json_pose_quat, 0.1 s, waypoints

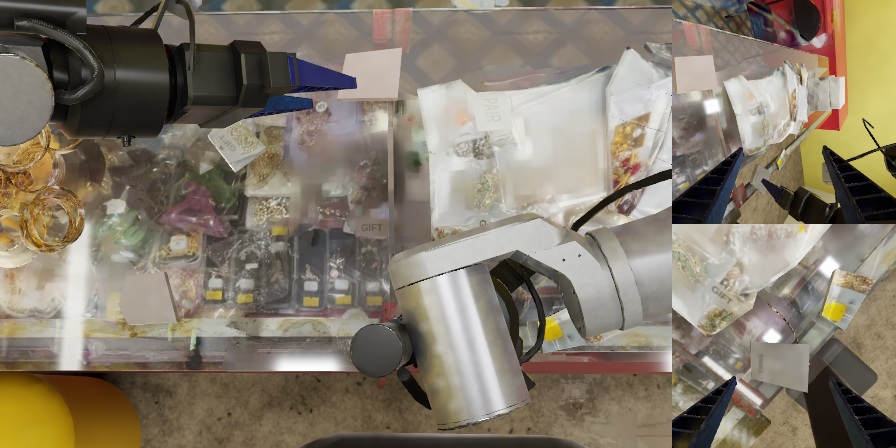R 252 -97 53, 17 -19 -97, -75 -66 -1, 93. L 445 43 196, 21 -85 -49, -11 -52 85, 80. Camera 154 4 893, 24 4 -97, 0 -100 -4
{"right": {"position": [0.252, -0.097, 0.053], "rotation": [0.052, 0.902, -0.411, 0.120], "gripper": 0.093}, "left": {"position": [0.445, 0.043, 0.196], "rotation": [0.491, 0.863, 0.002, 0.120], "gripper": 0.080}}

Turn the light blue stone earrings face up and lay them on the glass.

{"right": {"position": [0.257, -0.097, 0.033], "rotation": [0.051, 0.903, -0.410, 0.121], "gripper": 0.092}, "left": {"position": [0.446, 0.043, 0.196], "rotation": [0.492, 0.863, 0.003, 0.120]}}
